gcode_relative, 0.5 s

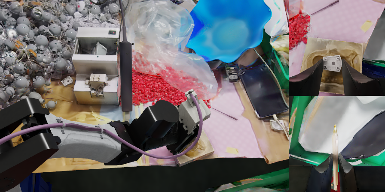R 149 -470 -39, 28 -27 -92, -70 -71 0, 9. L 284 -148 57, 53 -70 -49, -80 -60 0, 31. Camera -64 -85 813, 50 8 -86, 16 -99 0

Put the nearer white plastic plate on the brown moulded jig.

T1 G91 G1 X0.0 Y0.0 Z0.0 A0.0 B0.0 C0.0 S30.3
T2 G91 G1 X0.7 Y1.2 Z-16.3 A0.7 B0.3 C0.0 S27.4
